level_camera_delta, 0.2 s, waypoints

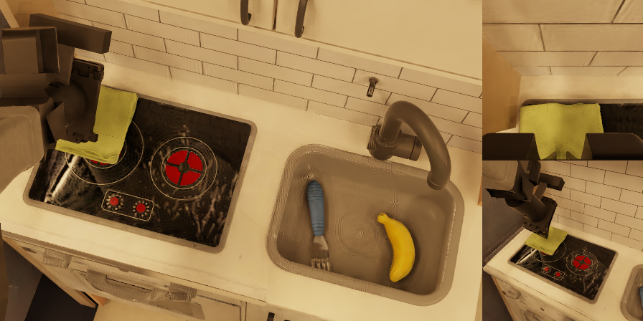R -209 882 395, 16 81 57, 96 0 -27, 10. Camera 915, 0 93 36, 100 0 0

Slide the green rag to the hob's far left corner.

R504476472501499500541
